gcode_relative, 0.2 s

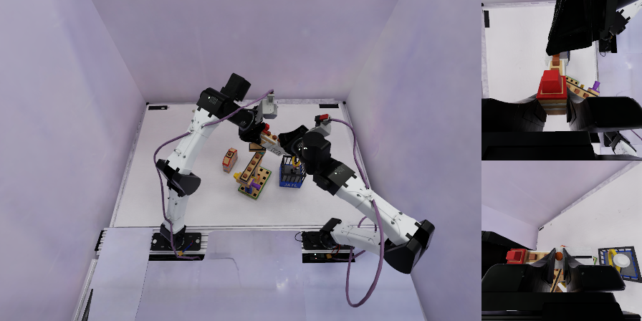R 304 -118 311, 95 21 -24, -1 -73 -68, 16. L 298 -29 313, -4 -76 -65, -100 4 1, 31. Camera -178 27 953, 51 1 -86, 0 -100 -2

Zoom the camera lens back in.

T1 G91 G1 X0.0 Y0.0 Z0.0 A0.0 B0.0 C0.0 S13.3
T2 G91 G1 X0.0 Y0.0 Z0.0 A0.0 B0.0 C0.0 S0.0
